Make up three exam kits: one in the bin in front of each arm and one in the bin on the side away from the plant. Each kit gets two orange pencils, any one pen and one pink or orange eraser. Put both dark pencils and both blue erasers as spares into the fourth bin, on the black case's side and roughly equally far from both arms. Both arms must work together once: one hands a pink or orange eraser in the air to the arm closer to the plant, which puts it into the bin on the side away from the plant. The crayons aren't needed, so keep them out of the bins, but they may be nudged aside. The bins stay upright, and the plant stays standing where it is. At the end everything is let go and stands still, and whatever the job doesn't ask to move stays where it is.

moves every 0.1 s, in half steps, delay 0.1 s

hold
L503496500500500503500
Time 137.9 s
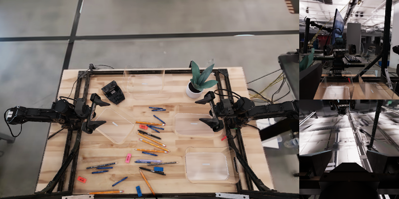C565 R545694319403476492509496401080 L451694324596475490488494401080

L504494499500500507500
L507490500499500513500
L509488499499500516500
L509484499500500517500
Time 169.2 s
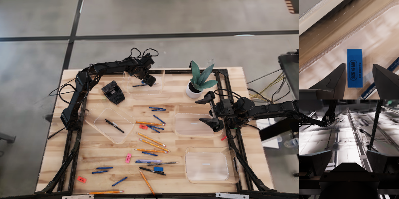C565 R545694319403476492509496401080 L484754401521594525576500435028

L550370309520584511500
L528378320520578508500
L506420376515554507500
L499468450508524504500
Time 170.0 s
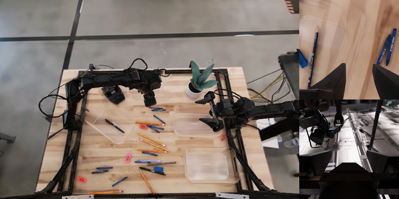C565 R545694319403476492509496401080 L493727367529593523527515405028

L507504485498504501500
L523514445496518501500
L541528388494536502500
L551542332494554502500
L547552292492568503500
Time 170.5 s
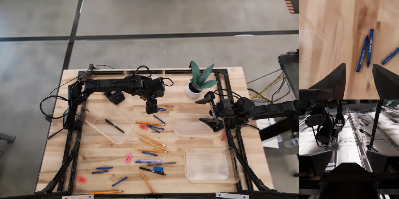C565 R545694319403476492509496401080 L499731352531594515511513401028

L530560260491578504500
L503562239491582504500
L473564234493582505500
L446562248493580505500
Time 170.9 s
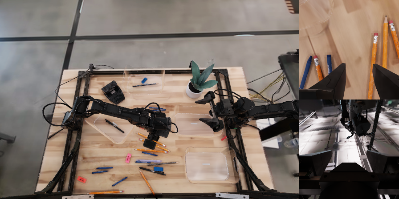C565 R545694319403476492509496401080 L505743305531595492459506409028

L426556276493572505500
L422546315492560503500
L430536361495546503500
L454524420497528502500
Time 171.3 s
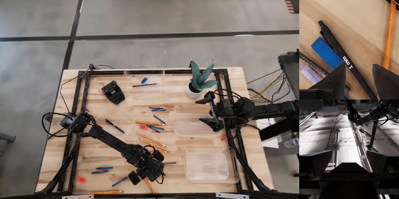C565 R545694319403476492509496401080 L493754262520595475422500438028

L482510471498512501500
L496502498
hold
hold
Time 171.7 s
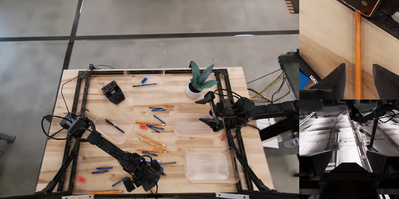C565 R545694319403476492509496401080 L489756256517595472417499445028

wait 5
L500512497
L499524498
L500528497
L500532500
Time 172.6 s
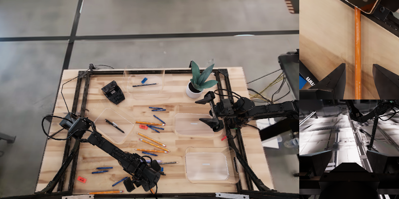C565 R545694319403476492509496401080 L489759255517595472417499445028

L502524499
L501514502500498500472
L501504502500498500472
L500500500500498500484
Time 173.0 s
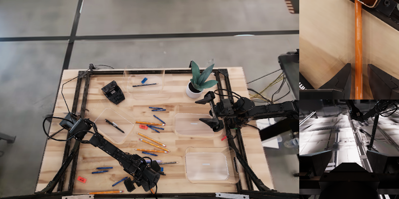C565 R545694319403476492509496401080 L489763255517595472417499445012

L500502500500500500494
L500502500500500500494
L500500500500500500494
L500490500509500506494
L500478500517500510494
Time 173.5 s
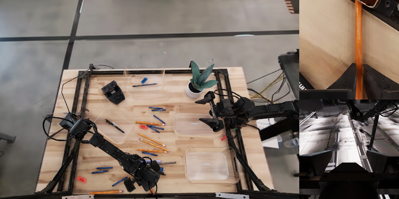C565 R545694319403476492509496401080 L489762255517595473417499444007

L500478500516500509494
L495490511507500503494
L489500520
L484502526
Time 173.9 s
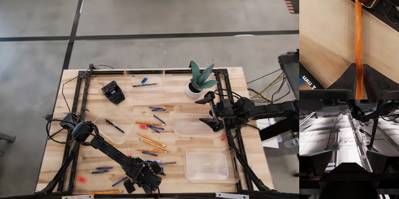C565 R545694319403476492509496401080 L487759257512597481417499444007

L484502526
L484502526
L487500526
L486500525
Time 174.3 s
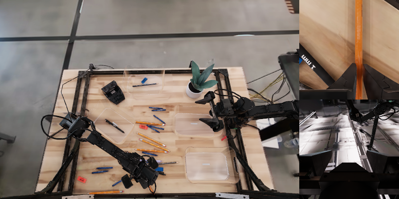C565 R545694319403476492509496401080 L484760262512597480417499444007

L486502525
L484502526
L484502526
L486500525
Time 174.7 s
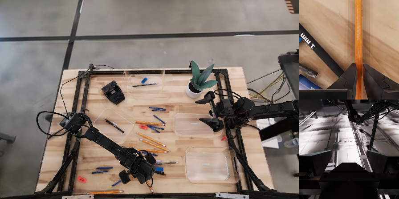C565 R545694319403476492509496401080 L481760267512597480417499444007

L488500521
L489502520
L490500517
L490500517
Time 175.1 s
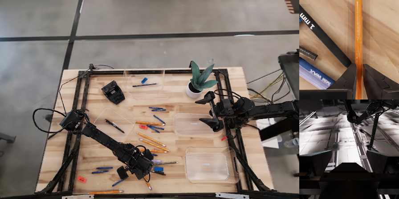C565 R545694319403476492509496401080 L478760271512597480417499444007

L491500516
L492500513
L494500512
L495500511
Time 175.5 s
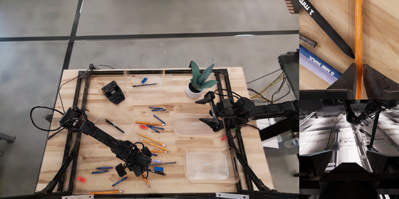C565 R545694319403476492509496401080 L476760274512597480417499444007

L495500511501500502494
L496500505
L496488505
L496476505
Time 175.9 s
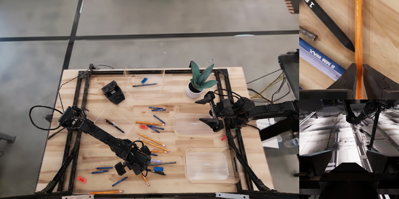C565 R545694319403476492509496401080 L476760275511597480417499444007

L496470505
L500480503
L501492502
hold
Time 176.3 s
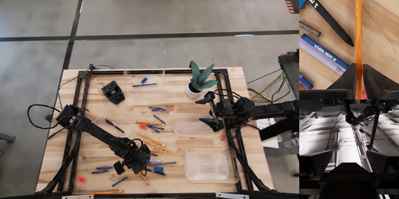C565 R545694319403476492509496401080 L475755276511597481417499444007

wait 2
L501486509499498498494
L501452533497496492494
L498416560495494489494
L489400576494492487494
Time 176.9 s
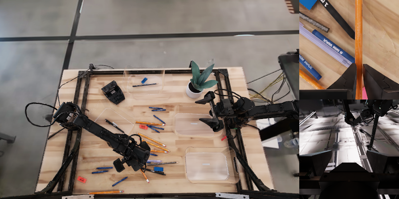C565 R545694319403476492509496401080 L475749280515597479418500443007

L484408572495492489494
L485440549497496492494
L490476521
L496498505
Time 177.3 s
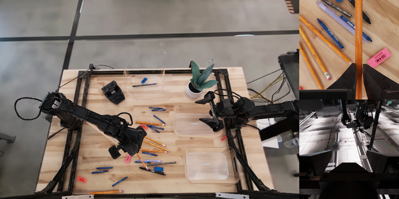C565 R545694319403476492509496401080 L474733292522595477420504440007

hold
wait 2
L494498516500496500494
L480494563500486500494
L458490617501474502494
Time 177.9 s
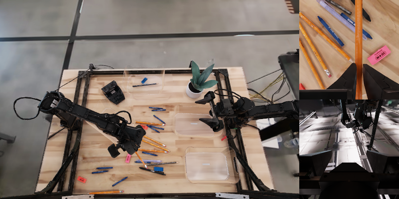C565 R545694319403476492509496401080 L472733295523595477422504438007

L433490652501464502494
L406500658501460502494
L390512640501460502494
L390520608501462502494
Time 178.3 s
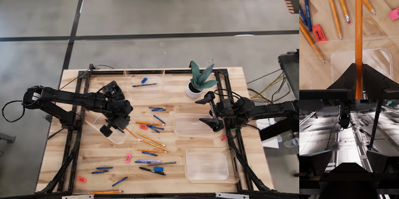C565 R545694319403476492509496401080 L457731323527595484439504421007

L406522575501468502494
L440516544500480500494
L477508516500492500494
L497502502
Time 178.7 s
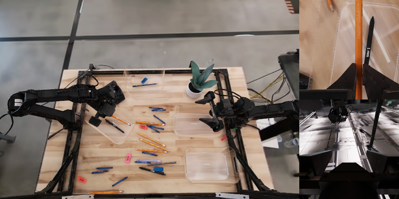C565 R545694319403476492509496401080 L440734337529595490455504411007

hold
hold
hold
L496514498500502503494
L489548491499508506494
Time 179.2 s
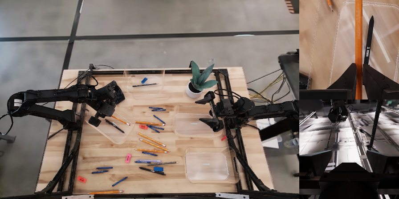C565 R545694319403476492509496401080 L440735337529595490454504411007

L476586480497514509494
L464604474497518509494
L458594475497516509494
L467564484497512507494
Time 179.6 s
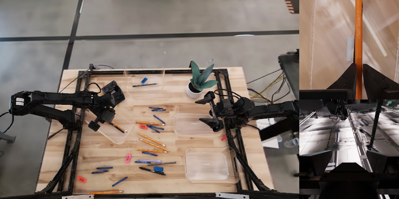C565 R545694319403476492509496401080 L435751333522596486447500415007

L485526493500506503494
L499504498
hold
hold
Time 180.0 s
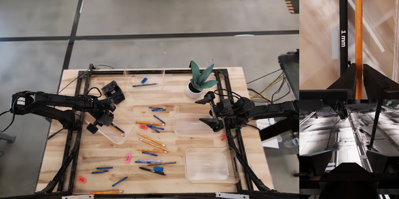C565 R545694319403476492509496401080 L432756331520597484443498418007

hold
L500498500500500500515
L500496500500500500515
L500498500500500500512
hold
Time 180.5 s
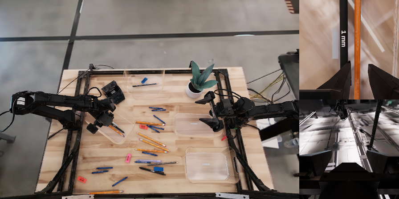C565 R545694319403476492509496401080 L432756331520597484443498418019

hold
hold
L504494495
L519480482498498501500
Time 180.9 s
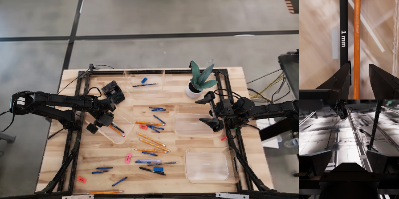C565 R545694319403476492509496401080 L432756331520597484443498418020

L534464462497496502500
L545448439494494502500
L547438421492494503500
L541434405492496503500
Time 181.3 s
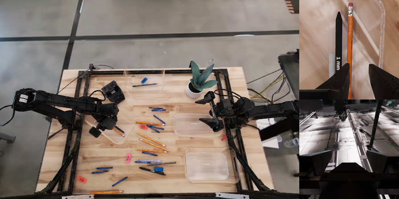C565 R545694319403476492509496401080 L439748322519597482445495417020

L531434401492496503500
L517442405493494505500
L509454423495496503500
L503472449
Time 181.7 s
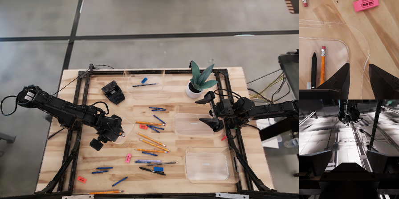C565 R545694319403476492509496401080 L444736303517596478448490415020

L501490480
L499498496
hold
hold
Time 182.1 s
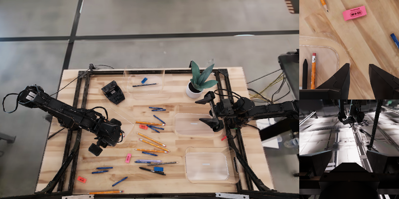C565 R545694319403476492509496401080 L445734299517596478448490415020

hold
L502500499498498501500
L506500488498494504500
L513500474500492507500
L517500459501488512500
L524502447502482513500
L525506434502478513500
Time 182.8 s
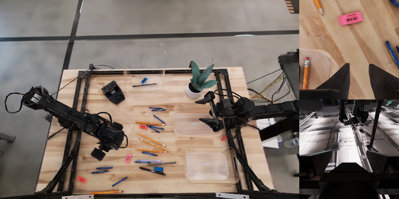C565 R545694319403476492509496401080 L447734293513597479455487412020

L522512424503478515500
L520518413504476517500
L515526406506474515500
L510534403509472513500
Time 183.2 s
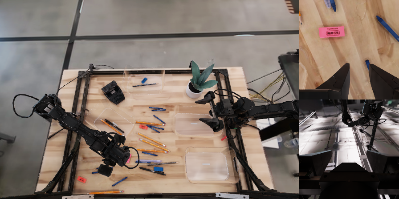C565 R545694319403476492509496401080 L451737277506599484471486405020

L502540401509472513500
L494544404510474510500
L488546409510476508500
L483546417509478506500
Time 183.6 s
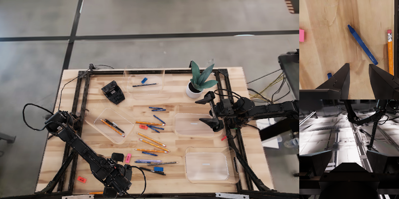C565 R545694319403476492509496401080 L450745257500600492490492401020

L481544430508480504500
L480538443508484504500
L483530458507488503500
L490518475503492500500
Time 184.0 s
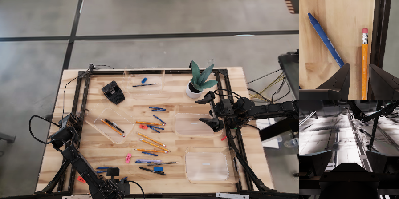C565 R545694319403476492509496401080 L446754244498600498503498400020

L496506491
L500502497
hold
hold
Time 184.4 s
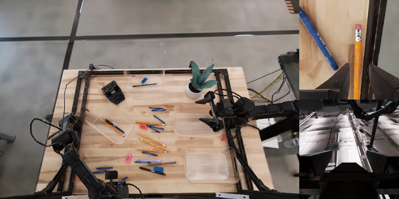C565 R545694319403476492509496401080 L445755242498600499506499400020

hold
L498510501
L497518502
L497520502
L500518503
L500518500
